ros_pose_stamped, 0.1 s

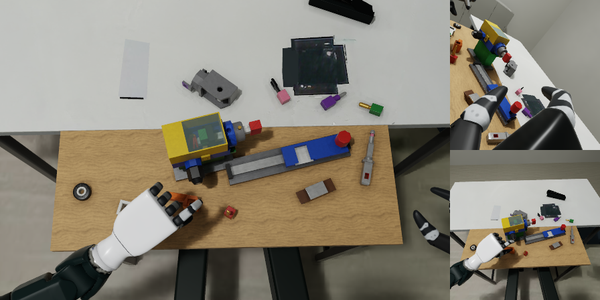R 335 -299 228, 56 82 -5, 67 -42 61, 41, tips 9 66 189, 25 125 187, 7 87 132, -14 98 127, -34 112 121. L 326 98 166, 38 -77 -52, 38 -38 84, 44, tips 10 95 187, 0 143 196, 15 94 146, 37 102 140, 57 114 131. Camera 180 39 1017, 29 0 -96, 1 -100 0
right_pose: {position: {x: 0.3348, y: -0.2992, z: 0.2277}, orientation: {x: -0.498, y: -0.527, z: -0.680, w: 0.108}}
right_gripper: {position: 0.0406}
right_thumb: {thumb_x: 0.0090, thumb_y: 0.0664, thumb_z: 0.1889}
right_index: {index_x: 0.0248, index_y: 0.1250, index_z: 0.1873}
right_middle: {middle_x: 0.0071, middle_y: 0.0872, middle_z: 0.1317}
right_ring: {ring_x: -0.0144, ring_y: 0.0981, ring_z: 0.1269}
right_little: {little_x: -0.0338, little_y: 0.1121, little_z: 0.1209}
left_pose: {position: {x: 0.3256, y: 0.0983, z: 0.1655}, orientation: {x: 0.826, y: 0.273, z: 0.069, w: 0.488}}
left_gripper: {position: 0.0437}
left_thumb: {thumb_x: 0.0096, thumb_y: 0.0952, thumb_z: 0.1867}
left_index: {index_x: -0.0004, index_y: 0.1431, index_z: 0.1960}
left_middle: {middle_x: 0.0152, middle_y: 0.0941, middle_z: 0.1460}
left_ring: {ring_x: 0.0370, ring_y: 0.1019, ring_z: 0.1396}
left_little: {little_x: 0.0571, little_y: 0.1136, little_z: 0.1314}

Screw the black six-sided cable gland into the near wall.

right_pose: {position: {x: 0.3349, y: -0.2993, z: 0.2278}, orientation: {x: -0.498, y: -0.528, z: -0.680, w: 0.108}}
right_gripper: {position: 0.0455}
right_thumb: {thumb_x: 0.0089, thumb_y: 0.0671, thumb_z: 0.1888}
right_index: {index_x: 0.0247, index_y: 0.1246, index_z: 0.1872}
right_ring: {ring_x: -0.0144, ring_y: 0.0982, ring_z: 0.1268}
left_pose: {position: {x: 0.3272, y: 0.1025, z: 0.1550}, orientation: {x: 0.769, y: 0.323, z: 0.085, w: 0.545}}
left_gripper: {position: 0.0500}
left_thumb: {thumb_x: 0.0097, thumb_y: 0.0960, thumb_z: 0.1862}
